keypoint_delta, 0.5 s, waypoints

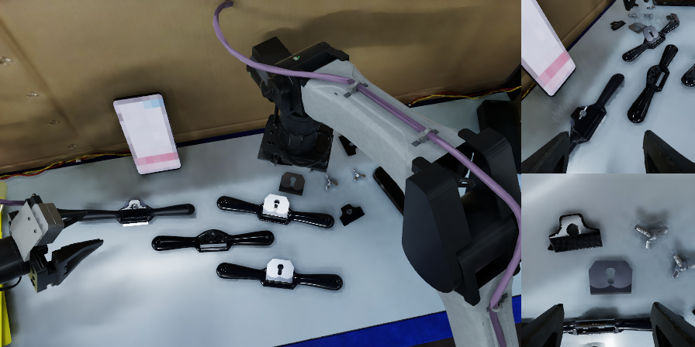R 57 673 327, 1 100 0, 97 -1 -23, 57. L -261 629 194, 74 44 51, 57 -1 -82, 50. Camera 739, 0 91 42, 100 0 0

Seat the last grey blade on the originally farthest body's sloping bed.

R503556497495500498503501497 L500500500498500504503500496
